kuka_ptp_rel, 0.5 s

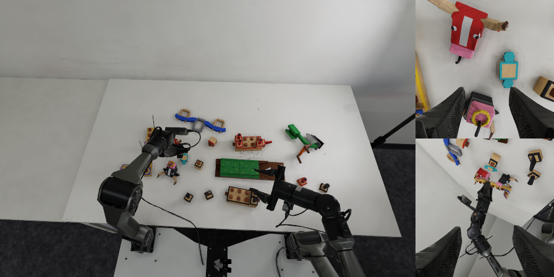R joints 8 42 -34 60 54 74, 169 -113 259, 45 77 -44, -85 23 -47, 60. L joints -15 97 -64 -1 51 -13, 335 211 83, 17 -3 -98, -2 -100 2, 50. Camera -81 34 996, 48 3 -88, 4 -100 -1

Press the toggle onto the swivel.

R: GRIP(60.0)
L: PTP_REL {A1 -2.81, A2 3.34, A3 -1.69, A4 0.70, A5 -0.78, A6 -2.24}
L: GRIP(49.1)
